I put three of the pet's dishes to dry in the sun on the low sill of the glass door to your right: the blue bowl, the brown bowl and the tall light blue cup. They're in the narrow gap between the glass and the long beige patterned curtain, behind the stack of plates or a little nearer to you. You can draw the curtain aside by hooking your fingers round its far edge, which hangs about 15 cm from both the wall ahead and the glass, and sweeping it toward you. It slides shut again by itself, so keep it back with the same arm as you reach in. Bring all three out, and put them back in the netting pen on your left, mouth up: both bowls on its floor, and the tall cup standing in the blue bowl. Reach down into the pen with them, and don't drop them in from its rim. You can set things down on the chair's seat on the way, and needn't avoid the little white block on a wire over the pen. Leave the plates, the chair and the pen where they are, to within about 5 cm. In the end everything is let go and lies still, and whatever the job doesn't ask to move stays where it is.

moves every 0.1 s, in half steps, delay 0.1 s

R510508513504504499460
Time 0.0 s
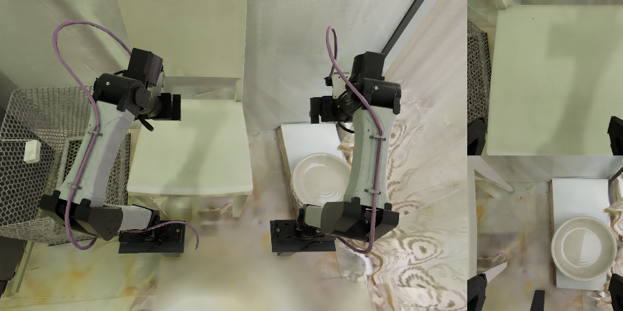C563 R568653363496588548600501506090 L448653363499588548600500502090

R521516525506508497460
R542534550515516494466
R560542568521524491487
R583552593530532486493
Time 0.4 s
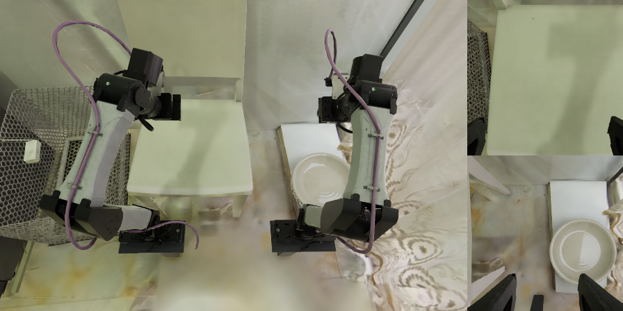C563 R571659367499587550600500502038 L448653363499588548600500502090

R597552615538538483500
R607552630545542481500
R614552639549544480500
R618544641551546478500
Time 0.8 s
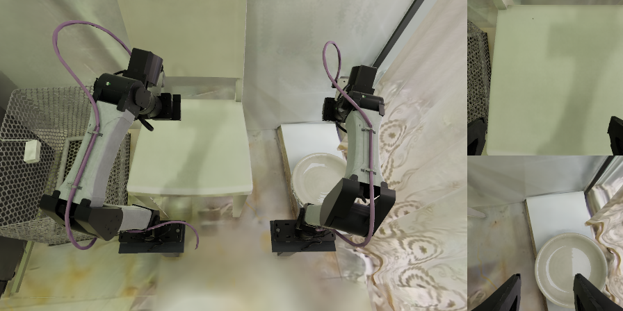C563 R584674382514580558599494484038 L448653363499588548600500502090

R619536644555548477500
R622532642555548477500
R622530638557548475500
R625528634557550475500
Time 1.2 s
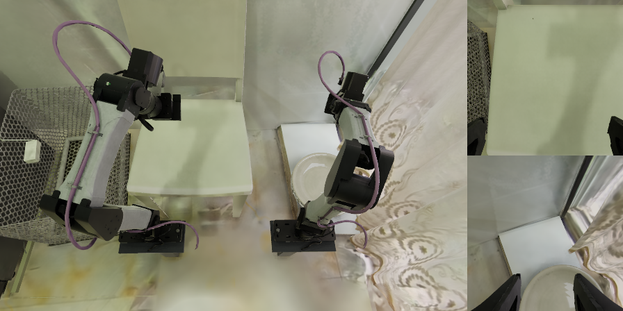C563 R600688402534567566592490463038 L448653363499588548600500502090

R623526630557550475500
R624522626557550475500
R625508630561550475500
R634496625562552473500
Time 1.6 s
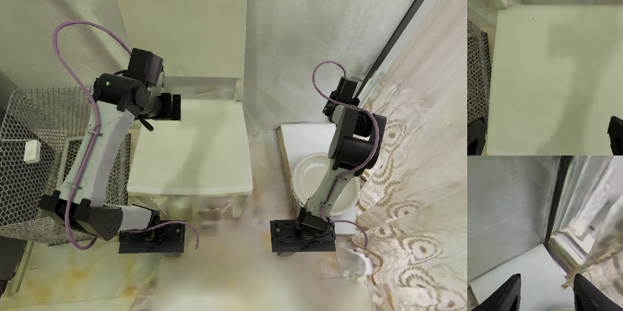C563 R615704420553553566582489443038 L448653363499588548600500502090

R637496614560552473500
R653494581549550476500
R667494553541550479500
R679486520530548484500
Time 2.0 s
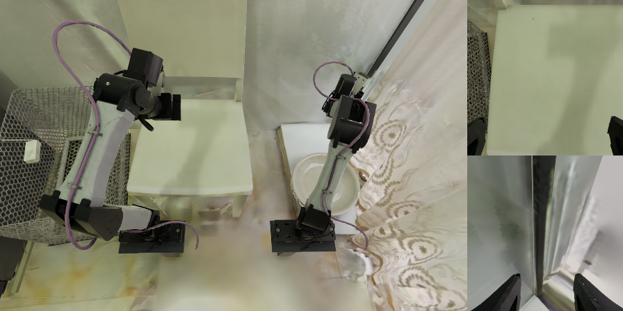C563 R636710437572532562566494425038 L448653363499588548600500502090

R683484500524544485500
R677494483515542490500
R668510474507542495500
R629538433497550506500
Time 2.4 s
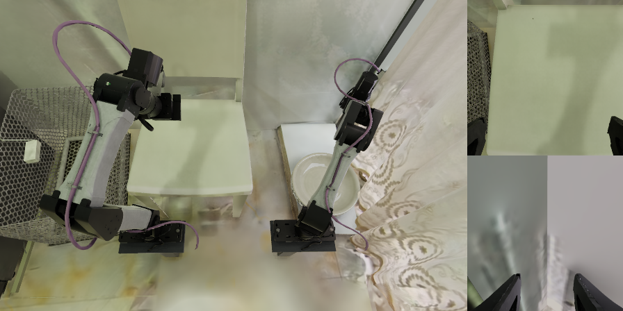C563 R665706438586519548548500412038 L448653363499588548600500502090

R591558396492560517500
R545574360488566529500
R523574344492570533500
R506586337493564539500
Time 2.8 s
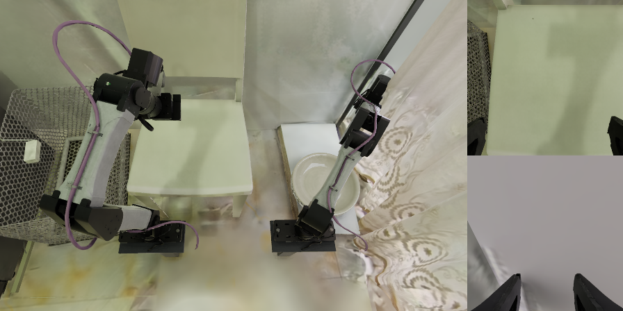C563 R677718421593531521522499403038 L448653363499588548600500502090

R499576341497560542500
R504570353505552541500
R503578363507546541500
R493598376511536544500
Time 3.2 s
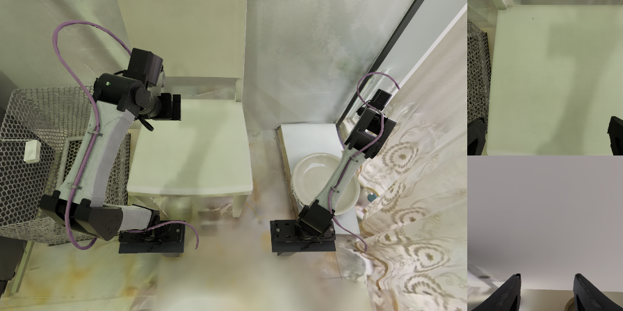C563 R677735399586552497498498400038 L448653363499588548600500502090

R483616389516526546500
R478626403524516547500
R478630415531510544500
R484620432536506539500
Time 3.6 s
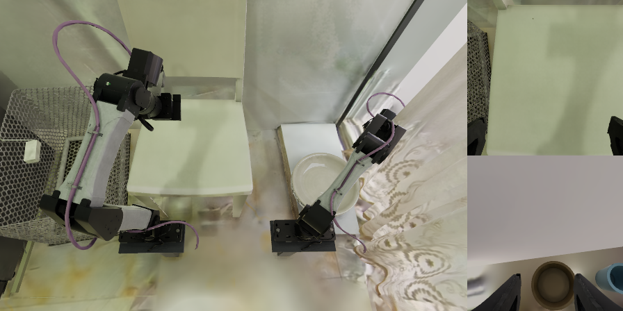C563 R674756380569572491486501401038 L448653363499588548600500502090

R490610448538504533500
R490598465535500526500
R484598468529498526500
R481584475522498521500
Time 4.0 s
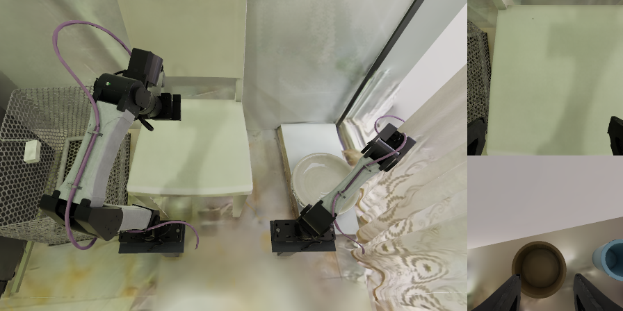C563 R673770371557582502483514403038 L448653363499588548600500502090

R484566484518498516500
R489542493511500509500
R492526497507500507500
R493518495
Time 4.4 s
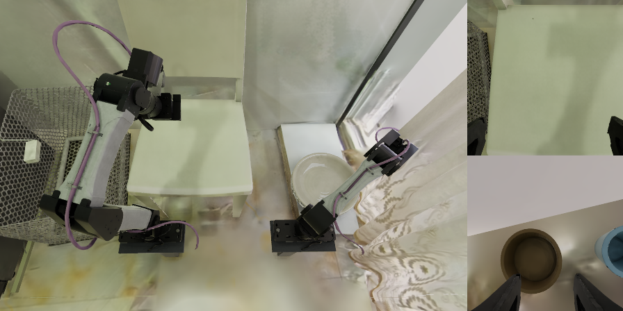C563 R672776369553585508483520404038 L448653363499588548600500502090

R493518493
R493518491
R493518489
R493518489
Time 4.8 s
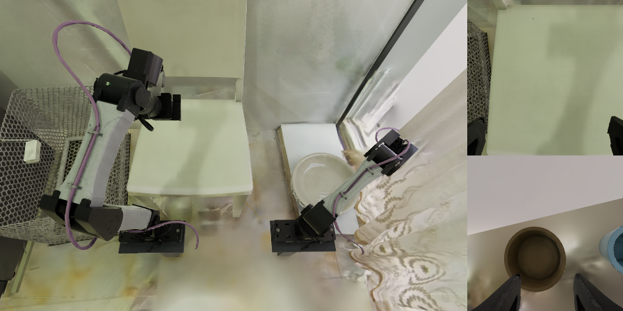C563 R672776370552585509483521404038 L448653363499588548600500502090

R495514489
R499508494
hold
hold
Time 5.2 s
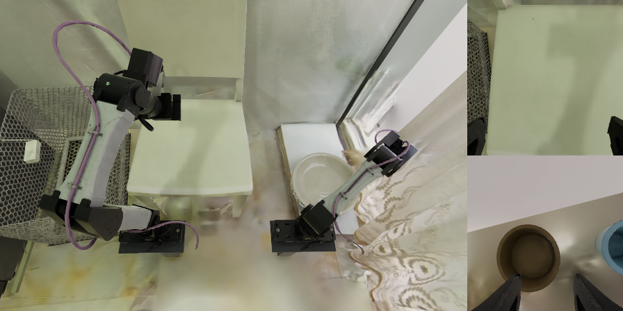C563 R671778368551586508482520404038 L448653363499588548600500502090

hold
R502516502
R503536504
R507562507500498502500
R511574509501498504500
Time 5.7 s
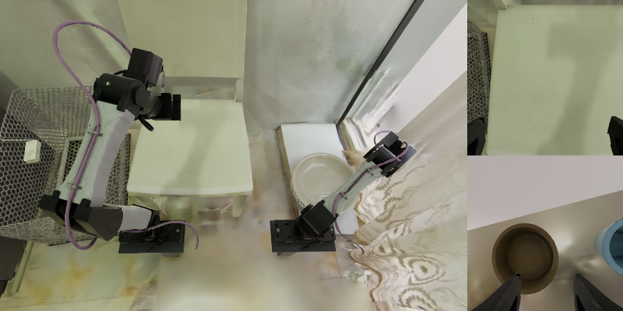C563 R671784368550586508481520404038 L448653363499588548600500502090

R513574512
R513568510
R511562507
R509560505
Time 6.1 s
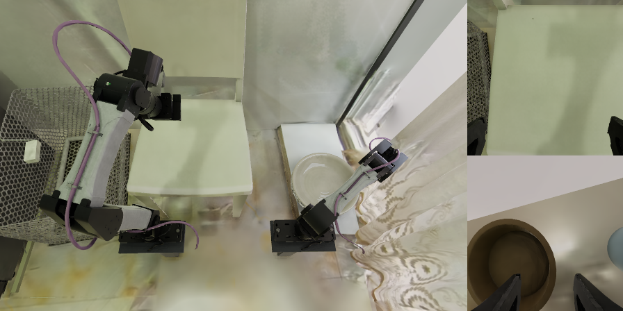C563 R672797369549587509481520404038 L448653363499588548600500502090

R508550503
R506540503
R506520503
R505504505
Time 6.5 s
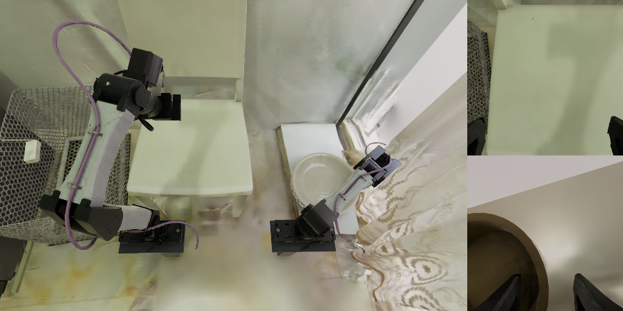C563 R672805369549587509481521404038 L448653363499588548600500502090

R506496503
R502498502
R502498502
R502498502
R504498502
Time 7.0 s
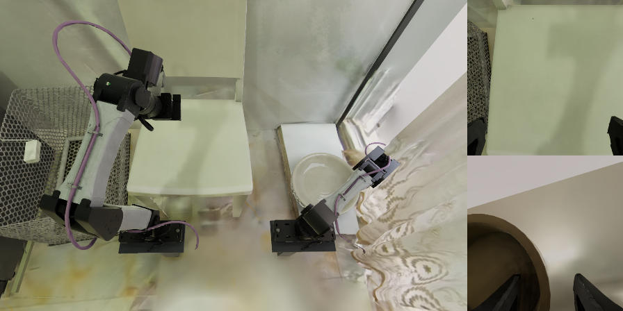C563 R673805369549587509481521404038 L448653363499588548600500502090

R502498502
hold
hold
hold
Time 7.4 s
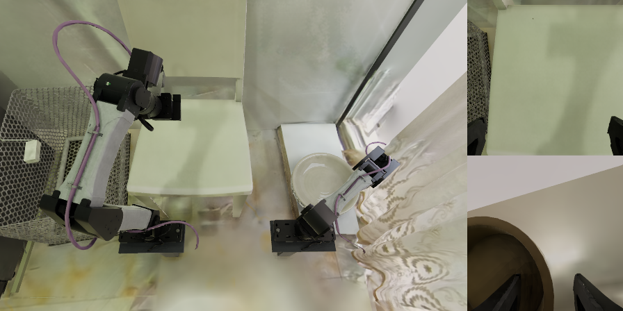C563 R673805370549587509481521404038 L448653363499588548600500502090

R500500498500498502462
R500500500500498502462
R500500498498498502484
R497502496498500502491
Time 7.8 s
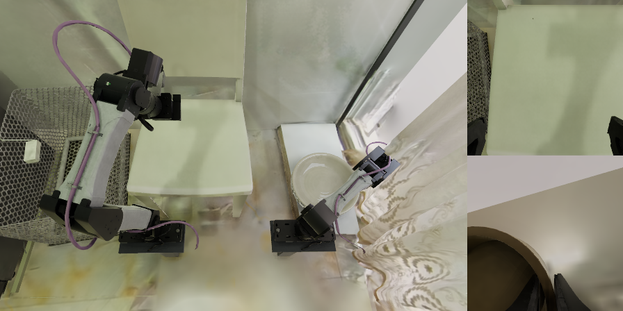C563 R673805370549587510482521404010 L448653363499588548600500502090

R499502496498500500491
R499502496498500500491
R499500496
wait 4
R499500496
hold
hold
hold
R498500498
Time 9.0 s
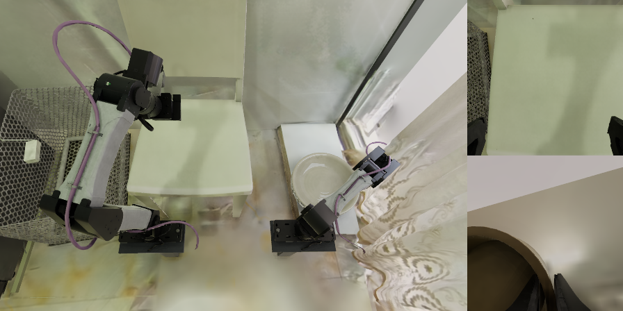C563 R673805370549587510482521404010 L448653363499588548600500502090

R498500498
R498500498
R499500496
R498500498
R498500498
hold
R498502498
R496482498
R496464498
R496424500
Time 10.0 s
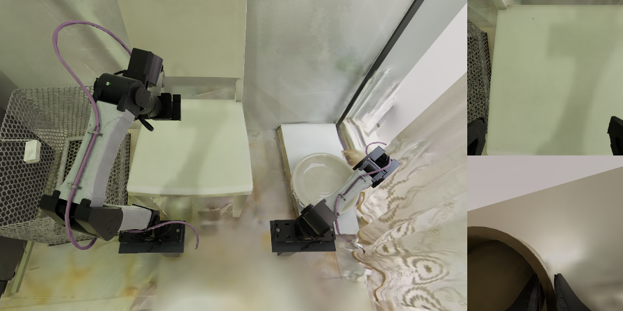C563 R672805368548588508482519404010 L448653363499588548600500502090

R508386513
R518338536509500493491
R529302562513502490491
R538284597518504484491
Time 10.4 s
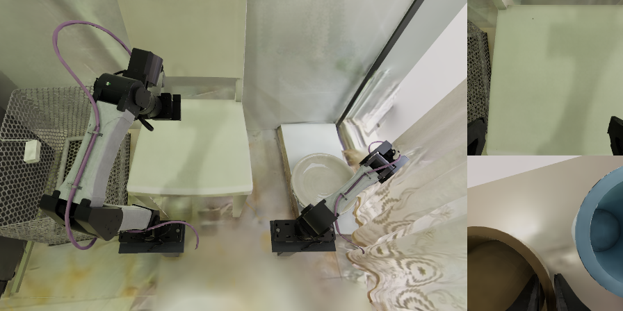C563 R666792362541591501480510402010 L448653363499588548600500502090

R537284623520506482491
R496304614518506486491
R454324595513508492491
R418340564511508493491
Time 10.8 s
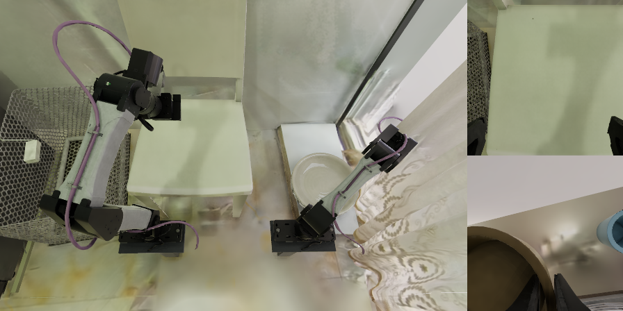C563 R666765376546589504481514403010 L448653363499588548600500502090

R400350546511508493491
R393354537513506492491
R396352542517504490491
R399348550519488490491
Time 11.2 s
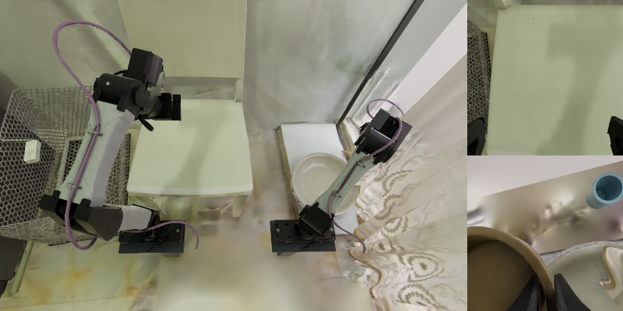C563 R645748378544590502482510402010 L448653363499588548600500502090

R400348558519474490491
R404354563519456492491
R407364565519444494491
R407374567518432498491
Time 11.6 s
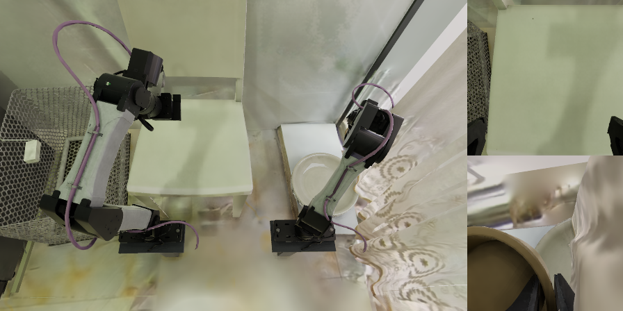C563 R628729382545589512501513401010 L448653363499588548600500502090

R403378569516426500491
R396378572516422502491
R391376571516420502491
R381382564516418504491
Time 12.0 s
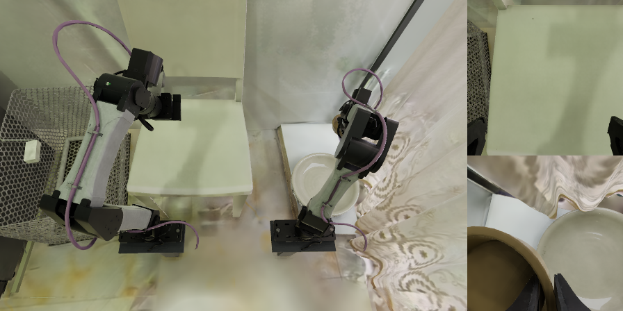C563 R613714388537589527535513407010 L448653363499588548600500502090

R374388559515418506491
R357398549515418506491
R344406543517418506491
R328412537519418506491
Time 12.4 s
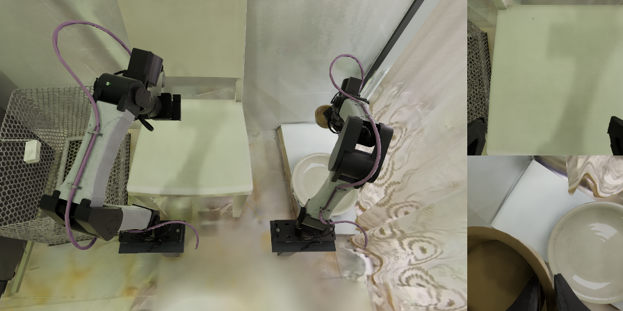C563 R593704391522590537568513427010 L448653363499588548600500502090

R321422526519418508491
R316432520517420510491
R315436516515420510491
R315436514515422512491
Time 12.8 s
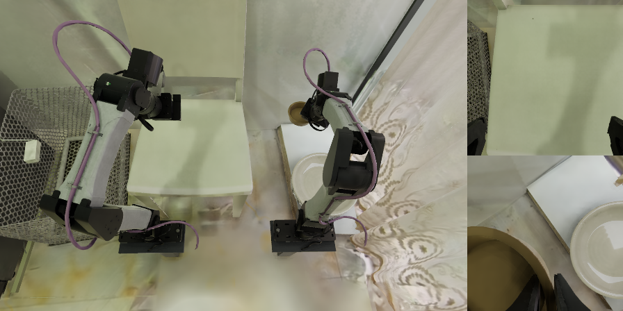C563 R567698391505590542590514460010 L448653363499588548600500502090

R313432511515422512491
R313432509516426514491
R310432509518428514491
R308446501516434516491
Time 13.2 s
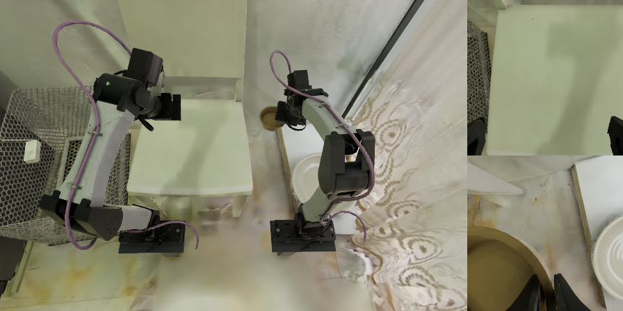C563 R540696388489592538599514496010 L448653363499588548600500502090

R309462493512438518491
R312476489506440517491
R312484485504442517491
R324492489504448517491
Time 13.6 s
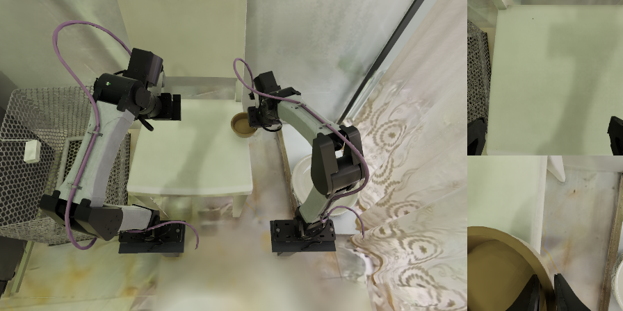C563 R514697383477593530595514527010 L448653363499588548600500502090

R336500488506454519491
R377516499508468519491
R406528511509480521491
R431520522511490524491
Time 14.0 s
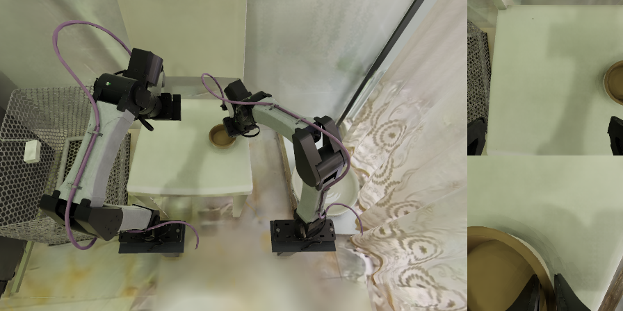C563 R498705378473594523589515544010 L448653363499588548600500502090

R445516521509494521491
R449498522509494521491
R454490516508494519491
R460488511506496517491
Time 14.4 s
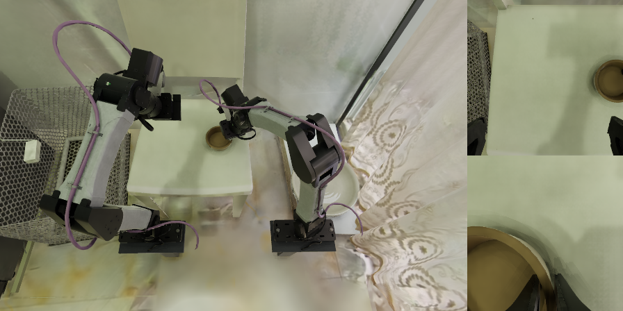C563 R496708380470592525588516545010 L448653363499588548600500502090

R463488508504496515491
R465488508504496515491
R465488508504496515491
R467488506502496514491
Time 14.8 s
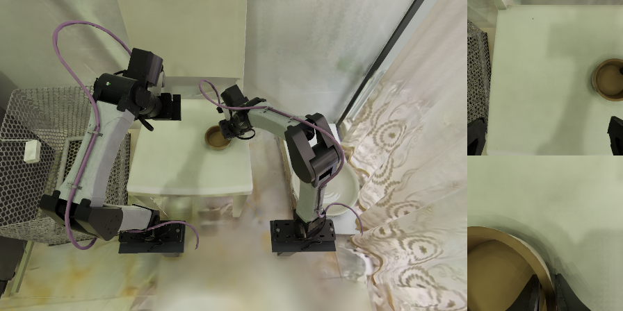C563 R495709380469591526587517546010 L448653363499588548600500502090

R475488505503496512491
R483486506503498508491
R489488507503500506491
R493490505
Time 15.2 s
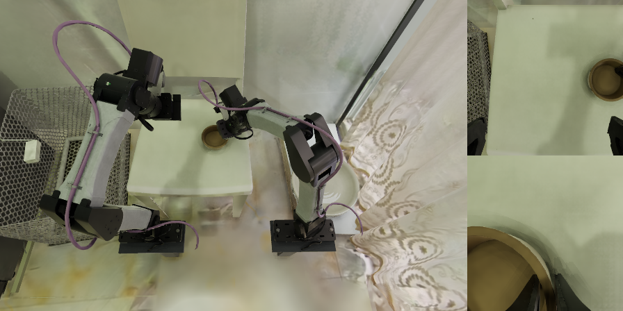C563 R492708380464590525586520548010 L448653363499588548600500502090

R496492503
R498492502
R500494502
R500494502
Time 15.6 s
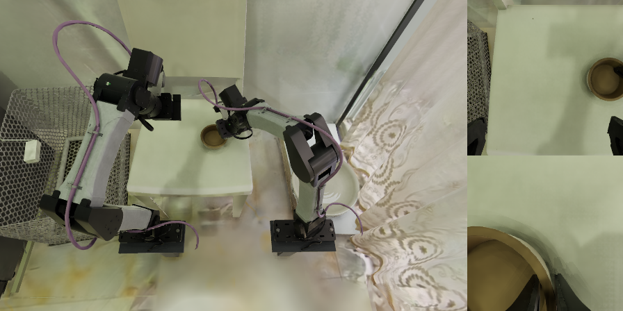C563 R491708380464590526586521547010 L448653363499588548600500502090

R502494502
R502494502
R502494502
R502494502
R500494502
R502494502
R502494502
R500494502
R502494502500500500529 L500500500500500500460
R502494502500500500529 L500500500500500500460
R502496502500500500522 L500500500500500500467
L500500500500500500487
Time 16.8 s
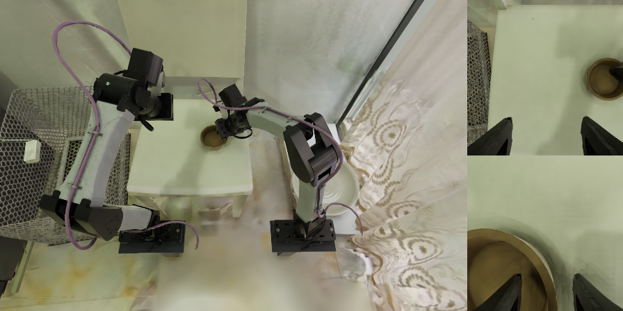C563 R491707381463589527585521547037 L448653363499588548600500502044

R504504497 L500500500500500500493
R502504496
R502504496
R502502496
